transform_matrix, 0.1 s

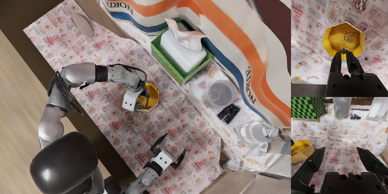R 304 -125 122, 94 21 -28, 21 -98 0, 82. L 327 110 69, 13 -18 -98, -48 85 -22, 12. Camera 214 -62 1072, 11 15 -98, 80 -60 0
right matrix: 0.270 0.215 0.939 0.304 0.059 -0.977 0.207 -0.125 0.961 0.000 -0.276 0.122; gripper: 0.082
left matrix: -0.866 -0.483 0.128 0.327 -0.499 0.848 -0.176 0.110 -0.024 -0.217 -0.976 0.069; gripper: 0.012

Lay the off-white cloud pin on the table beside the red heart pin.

right matrix: 0.270 0.215 0.939 0.304 0.059 -0.977 0.207 -0.125 0.961 -0.001 -0.276 0.122
left matrix: -0.863 -0.487 0.131 0.328 -0.504 0.846 -0.175 0.111 -0.026 -0.217 -0.976 0.071; gripper: 0.008
